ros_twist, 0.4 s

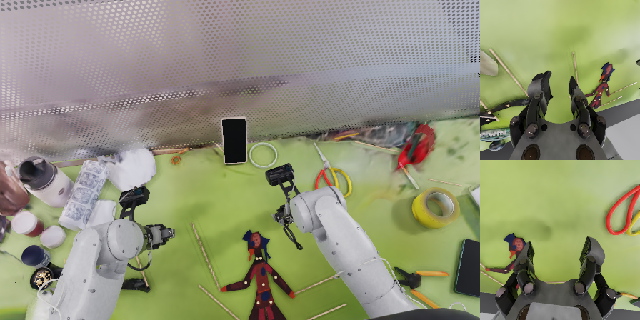R 483 -111 56, 31 6 -95, 22 -98 1, 93. L 458 226 91, 27 -30 -92, 1 -95 31, 31. Camera 193 71 1009, 44 -6 -90, -15 -99 0

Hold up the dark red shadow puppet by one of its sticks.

right_twist: {linear: {x: -0.038, y: 0.093, z: -0.021}, angular: {x: 0.00, y: 0.01, z: -0.03}}
right_gripper: {position: 0.093}
left_twist: {linear: {x: 0.015, y: -0.049, z: -0.037}, angular: {x: 0.00, y: -0.01, z: 0.36}}
left_gripper: {position: 0.030}
